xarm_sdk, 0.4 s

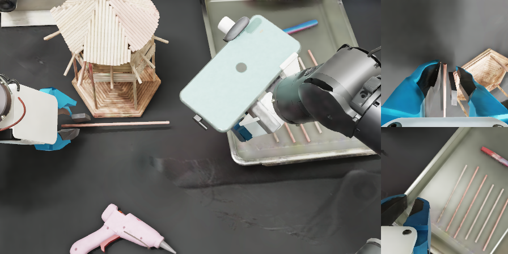R 265 -179 90, 38 -1 -92, 57 -78 25, 15. L 321 98 33, 30 -29 -91, 94 -9 33, 3. Camera 5 32 697, 39 -18 -90, -19 -98 11
right.set_servo_cartesian([264.9, -178.6, 90.5, 165.1, -17.2, 40.6])
right.set_gripper_position(112)
left.set_servo_cartesian([321.1, 98.0, 32.7, 159.9, 14.3, 79.4])
left.set_gripper_position(20)

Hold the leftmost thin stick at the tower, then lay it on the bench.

right.set_servo_cartesian([265.3, -210.4, 80.8, 178.6, -18.1, 22.8])
left.set_servo_cartesian([308.9, 99.4, 16.5, 162.1, 13.6, 78.1])
left.set_gripper_position(129)
